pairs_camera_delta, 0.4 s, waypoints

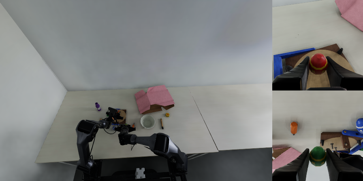R -87 301 917, -2 -1 100, -100 -1 -2, 30. L -174 209 1039, 26 -21 94, 94 27 -21, 29. Camera 987, 2 -64 -77

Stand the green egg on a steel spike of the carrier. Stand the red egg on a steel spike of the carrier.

R: position x=+0 y=+0 z=+0 rotation rx=-0.1 ry=+0.4 rz=+0.3 grip=-5 | L: position x=+9 y=-9 z=+2 rotation rx=+2.1 ry=+1.3 rz=+0.5 grip=-5
